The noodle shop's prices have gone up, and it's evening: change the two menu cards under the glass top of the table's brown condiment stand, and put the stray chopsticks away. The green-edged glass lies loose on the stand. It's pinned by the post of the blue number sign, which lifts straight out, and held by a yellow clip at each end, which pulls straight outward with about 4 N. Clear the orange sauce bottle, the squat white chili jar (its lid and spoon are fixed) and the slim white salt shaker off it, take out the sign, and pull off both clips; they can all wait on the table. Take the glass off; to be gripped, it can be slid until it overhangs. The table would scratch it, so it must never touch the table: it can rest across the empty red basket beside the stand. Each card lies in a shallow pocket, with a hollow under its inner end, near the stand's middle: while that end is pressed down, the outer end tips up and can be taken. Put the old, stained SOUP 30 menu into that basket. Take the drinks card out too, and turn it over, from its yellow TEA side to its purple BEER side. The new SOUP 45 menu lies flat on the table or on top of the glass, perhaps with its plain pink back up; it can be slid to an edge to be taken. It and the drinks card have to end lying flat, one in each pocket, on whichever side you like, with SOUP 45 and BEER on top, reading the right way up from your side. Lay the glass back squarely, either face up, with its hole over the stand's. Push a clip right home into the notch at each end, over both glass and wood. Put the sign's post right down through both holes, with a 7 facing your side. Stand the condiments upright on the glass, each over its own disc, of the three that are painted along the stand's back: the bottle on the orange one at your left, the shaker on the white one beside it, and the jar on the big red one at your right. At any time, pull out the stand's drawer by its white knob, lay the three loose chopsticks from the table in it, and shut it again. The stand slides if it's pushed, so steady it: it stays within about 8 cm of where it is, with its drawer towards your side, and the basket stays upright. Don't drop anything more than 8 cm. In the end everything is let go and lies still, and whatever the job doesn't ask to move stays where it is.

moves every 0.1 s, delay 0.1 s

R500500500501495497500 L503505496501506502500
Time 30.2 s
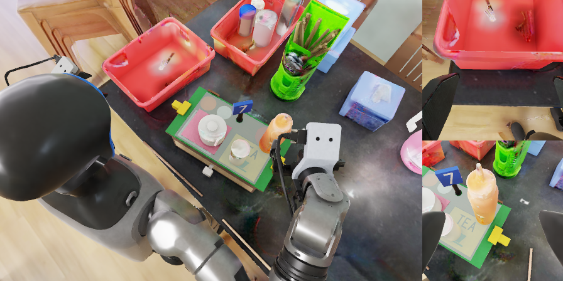C570 R542627295504561579600504493082e520607225 L420667354561559553567496426082e396653290

R500500499502490494500 L506510492502511503500
R501502498503485490493 L509515487503517505491
R499503497503482488493 L510517485503520506491
R496505495503480486492 L510516483504522508489
R494506494503479486500 L509515482504522509493
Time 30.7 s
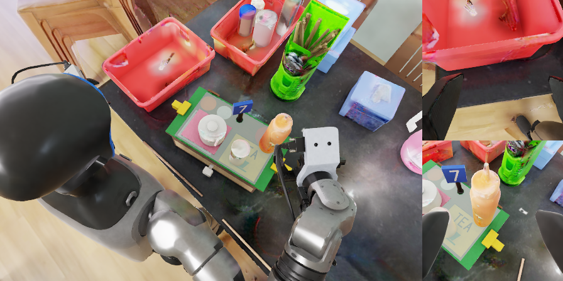C570 R541627295495557582599494510075e519609223 L423672349568561542551502414072e395652287

R491508492503479486495 L509513480504522510491
R490508492503479486500 L509512479504522511493e486488496
R489509491503480486494 L509510479504521512490e485486497
R487510491502480486500 L510508479504521511493
R486512490502480486494 L513505477503520510490
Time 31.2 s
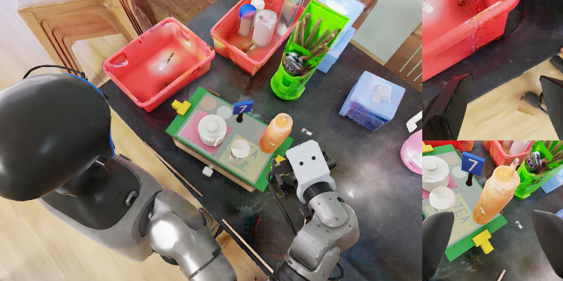C570 R538630291482554582589473538066e516613220 L426678340567571522520512403057e390648285

R485513490502479486500 L511505477504520512493
R484514490502479486495 L511505476503520513489
R483516489502479486500 L511505476503520513492
R481517490501480486495 L512505477503519513489e489487507
R481518490501480486500 L512505476502519514492e489487511
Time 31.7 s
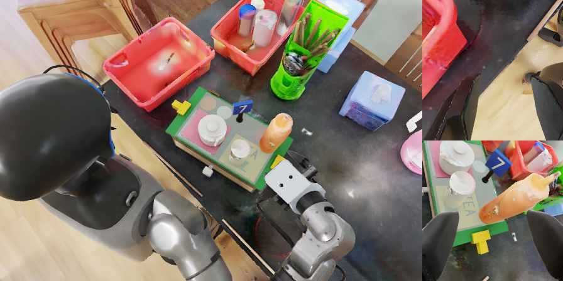C570 R532635287470556577567455559059e514618218 L431680330559580507487518403041e387645286

R480520491501479486495 L515506477501518514489
R479521492501479486500e497502498 L518507477501518513492
R479522493501479486495e498499498 L520508479500518514494
R478523493501479487500 L521510479499518515500
R478522496502479487495 L526514482498518515500e520507544
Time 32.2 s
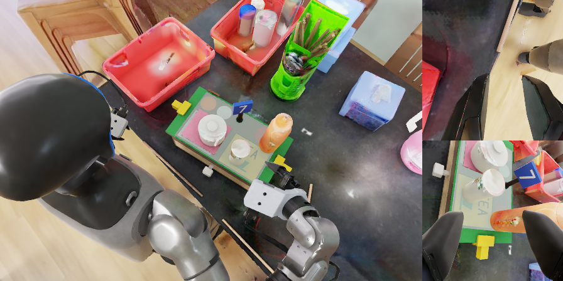C570 R524643283461562568536442573051e512621217 L439682321542591494456515412027e387644295

R478524496501480487500 L528519482496518515500e530509546
R477526497501480486500 L527522485494516513500
R477528498500479486500e501508503 L524524487493513512500
R477529500500479487500e503509505 L513517493496508508500
R476530500500479487500 L503509498499503505500e509495515
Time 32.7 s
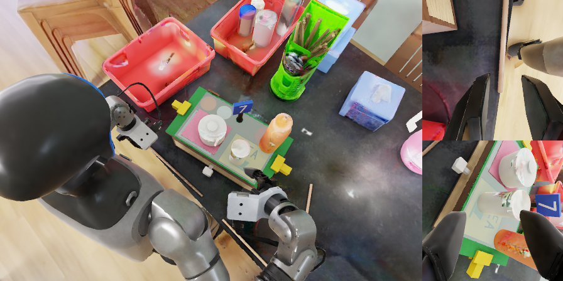C570 R517654282457569558502436577047e512627219 L453689315524595481433502426027e400648311

R476531503500479487500 L498503500e500490513
R476532503499479487500
R477533505499478487500 L502500497
R477533505499479487500 L502499500
R478535507499478487500 L502499501
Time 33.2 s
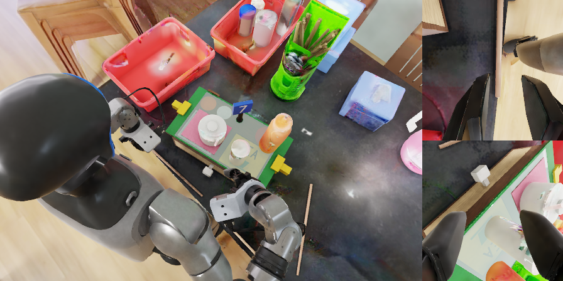C570 R509667285457577547467438571047e513635224 L452691315520596480432499427027e402647314

R478535508499479488500 L502498502e501492509
R484525505498485492500 L502498502e501491510
R486522503498488493500
R488519504498489494500 L501500498
R488518506499488494500 L501499501
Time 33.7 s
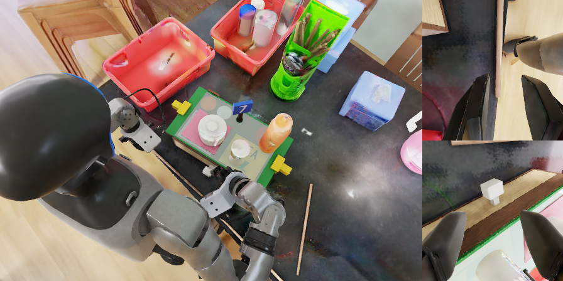C570 R503678289459584537443445562047e513644231 L452691315520596480432499427027e402645317

R489515503499490495500 L501498502
R490512502499491496500 L501498502
R492510502499493496500 L502499502e501495506
R493508503500493497500 L502499502e502494507
R492507502500494498500 L501499501
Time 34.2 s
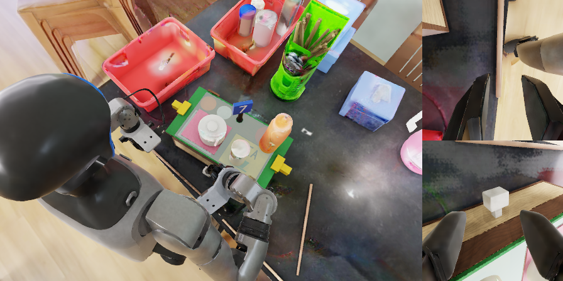C570 R500684292462587531433451555047e513648236 L453691315520596480432499427027e402644317

R493506502500494498500
R492506503500494498500 L502498502
R493505503501494498500 L502498502
R494502501501496499500 L502498503
R495500500500497500500 L502498502
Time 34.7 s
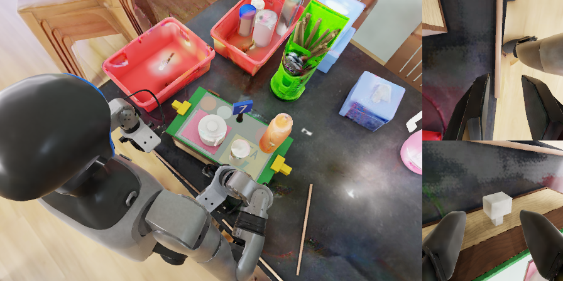C570 R499687293463588529429453552047e512650239 L452691314520596480432499427027e402643318

R495498500 L502498502
R495498500 L502498503
R495498501 L502498503
R495497501 L502498503
R495497501 L502498503
R495497501 L502498503
R495497501 L502498503
R495497501 L502498503
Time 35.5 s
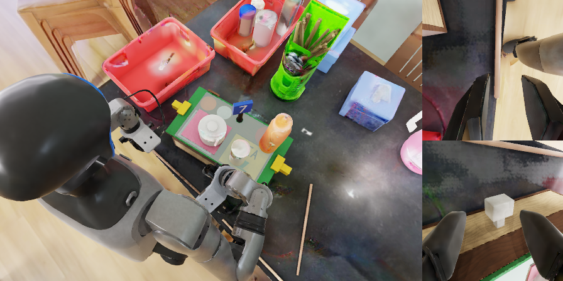C570 R499688293463589528428454552047e512650239 L452691314520596480432499427027e402643318

R495497501 L501499502
R495497501
R496498501
R497498501
R498499500
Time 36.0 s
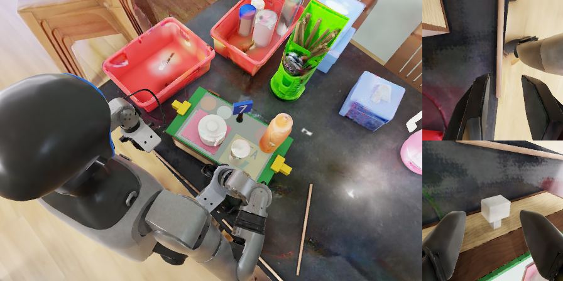C570 R498687293462588528427453551047e512650239 L453691315520596480432499427027e402643318

hold
hold
hold
L503509499
L505517498
L505521497499501501500
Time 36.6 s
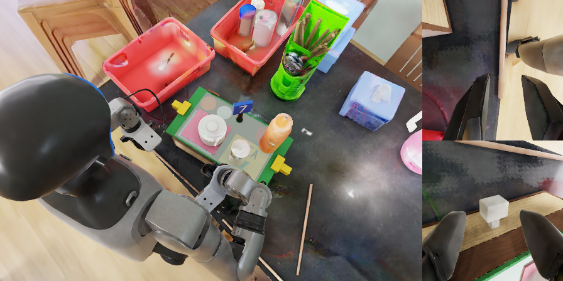C570 R498687293462588528427453550047e512650239 L454692315521596481432500426027e402644318

L503520497
L502517497
L501514498
L500510498
L501509498
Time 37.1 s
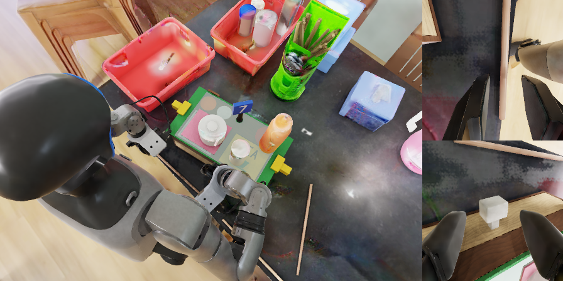C570 R497687293462588528427453550047e512650239 L455699314520596479432499427027e404647317

L501509498
L501510498
L500510498
L500507498
L500504498
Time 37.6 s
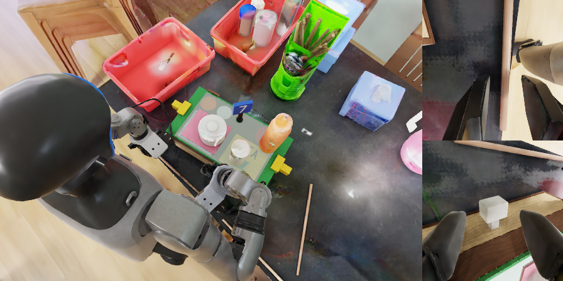C570 R497687293462588528427453550047e512650239 L455702314520596479432499427027e405648316

L500502498501501500474
L500502498500501500474
L500501498500501501487
L500501497
L500502498
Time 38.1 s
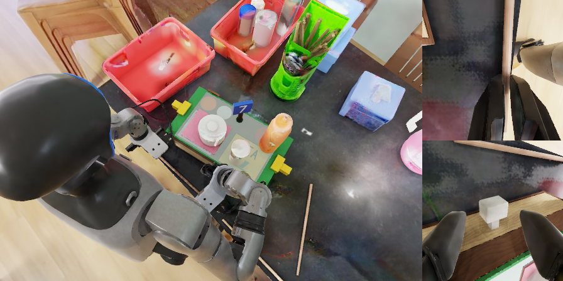C570 R497687293462588528427453550047e512650239 L456702314520596480432499427005e405648316

L500501498
L500501498
L500501498
L499501498
L500501498
L500501499
hold
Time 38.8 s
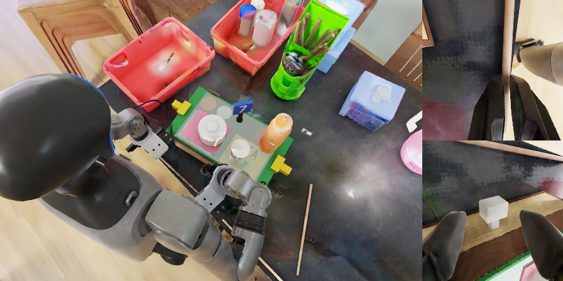C570 R497687293462588528427453550047e512650239 L456702313520596480432499427005e405648316

L499501499
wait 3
L499501499
hold
hold
L499489499
L499476499
L493464505501498498496
L487459511501495496496
L475460517501491495496
L469461518500489494496
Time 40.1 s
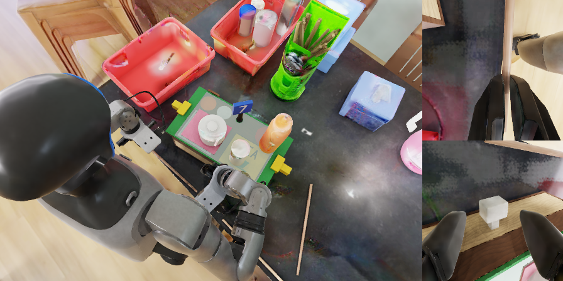C570 R497687293462588528427453550047e512650239 L450692316520596482434500425005e400643317

L476472517501491494496
L490481513502494493496
L497489510502496494496
L495492509501497497496
L495493508501497497496
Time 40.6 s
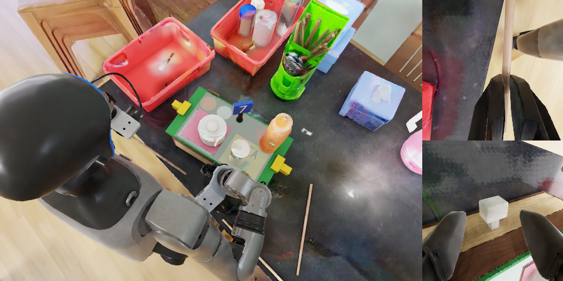C570 R497687293462588528427453550047e512650239 L440684321526595485443502418005e389634313

L495495507501497498496
L494496506501497498496
L495495507501498498496
L496496506
L499496505
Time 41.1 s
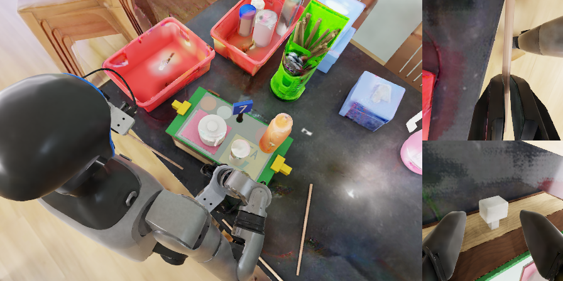C570 R497687293462588528427453550047e512650239 L438682323528595486446504416005e386631311

L500498503
L500498502
L499499503
L500498503
L500498502
L500498502
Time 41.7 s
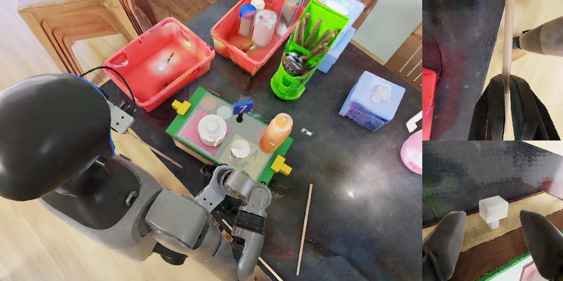C570 R497687293462588528427453550047e512650239 L437682323529595486446504416005e386630311

L500498502
L500498502
L500498502
L500498502
L500498502
L500498502
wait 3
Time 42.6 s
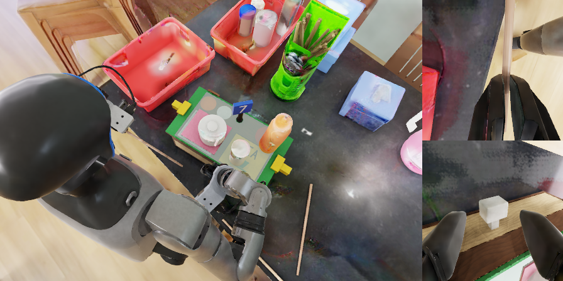C570 R497687293462588528427453550047e512650239 L437682324529595487446505416005e386630311

hold
R498507503
R495514506
R495518507
R496518505499500498500
R497517504
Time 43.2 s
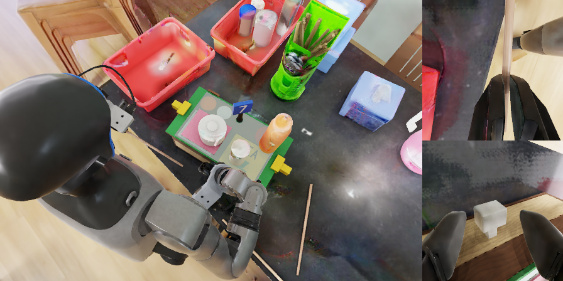C570 R495691295461588529428452550047e509653241 L437682324529595487446505416005e386630311

R496516503e497503503
R499511502499500498462e501500501
R500506501499500498462
R500502501500500499476
R500502501500500499479
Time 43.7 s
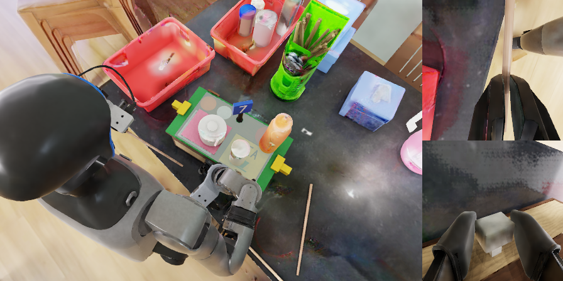C570 R494695296462588528428453550031e508654242 L437682324529595487446505416005e386630311

R500502501500500499479
R500502501500500499479
R493501490
R487501480
R483501476
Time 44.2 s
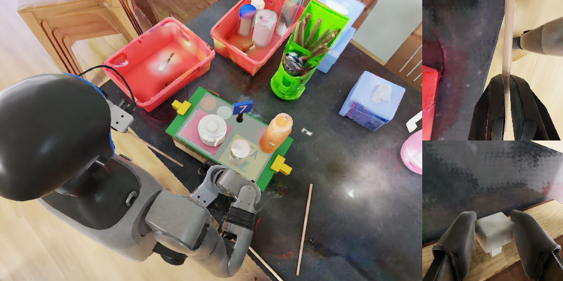C570 R493695294463588529427453550031e507654241 L437682324529595487446505416005e386630311

R485501479
R488501483e493493482
R492500489e500493488
R493500492
R493500492
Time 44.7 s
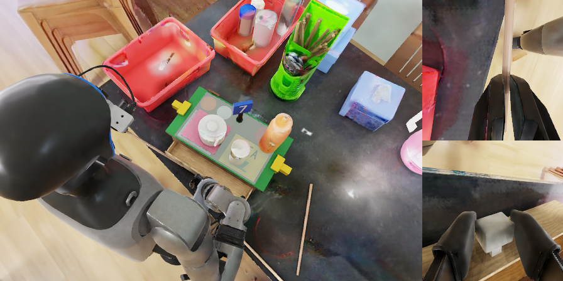C570 R488695286463588529427453551031e502652232 L437682324529595487446505416005e386630311

R493500491
R494500492
R494500493
R494500493
R494500493
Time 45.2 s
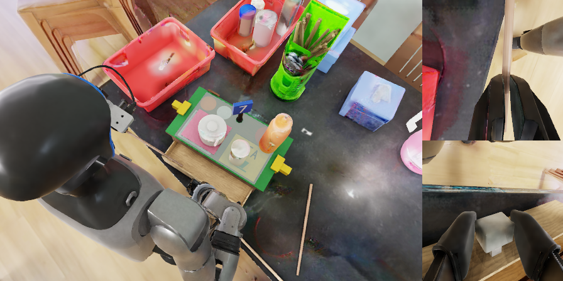C570 R485695283463589529427454551031e499651229 L437682324529595487446505416005e386630311

R495500495e501495495
R497500498e503496497
R498500499
R498500499
R498500499
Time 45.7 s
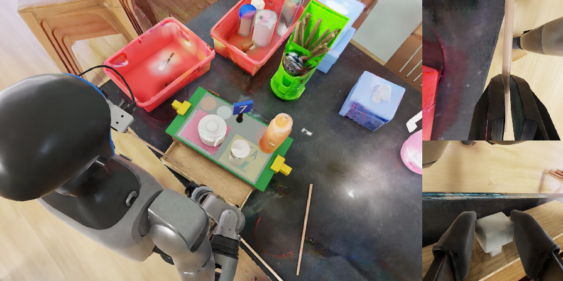C570 R485695282464589529427454551031e499649227 L437682324529595487446505416005e386630311

R498500499
R498500499
R498500499
R498500500
hold
L500489497495498500496
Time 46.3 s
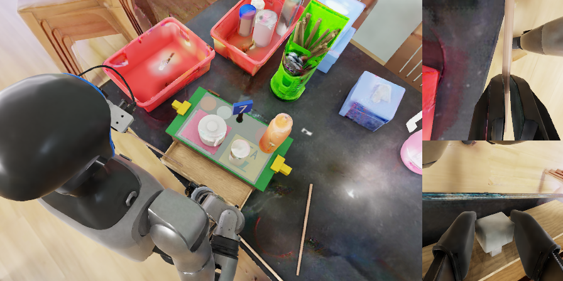C570 R484695281464589529427454551031e499649227 L437682324529595487446505416005e386630312

L501478495489497500496
L508464489484496500496
L515456485481496499496
L526456480482497500496
L534460476483497501496
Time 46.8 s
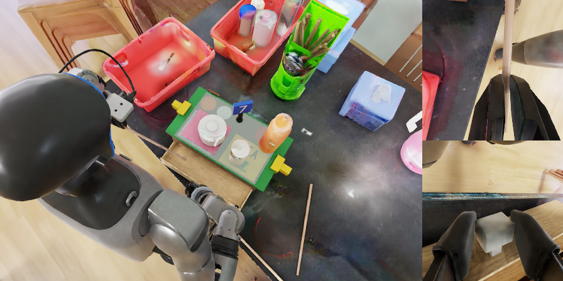C570 R484695281464589529427454551031e499649227 L442668322531591473450491414005e390628317

L535474475487498503496e543499538
L531487475490498506496e546498532
L527495479494498507496
L529502481499499506496
L530508485503499506496
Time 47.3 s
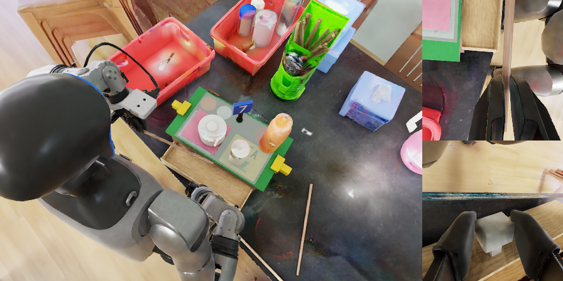C570 R485695281464589529427454551031e499649227 L459657313531587463450482416005e409628331

L529509484504501506496
L526516482505502507496
L525524485509503507496
L522524490511503506496
L516525495513502504496
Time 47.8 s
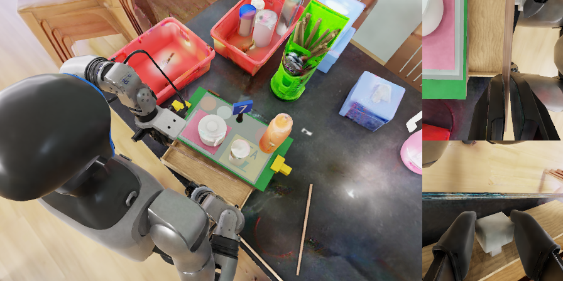C570 R485695281464589529427454551031e499649227 L472664306524593472448488416005e429625335

L512525498513502503496
L509522498511502503496e519495497
L507518499509502502496e515490499
L505515499508502501496
L503514498506502501496
